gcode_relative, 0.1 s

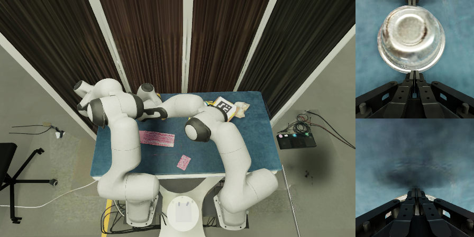R 530 345 24, 1 35 -94, -100 4 1, 1. L 529 502 26, -1 -37 -93, -100 2 0, 1. Camera -133 39 1189, 48 2 -88, 3 -100 0

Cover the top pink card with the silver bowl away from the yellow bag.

T1 G91 G1 X-1.0 Y2.5 Z2.1 A0.0 B0.0 C0.0 S0.0
T2 G91 G1 X0.7 Y-3.0 Z-1.1 A0.0 B0.0 C0.0 S0.0
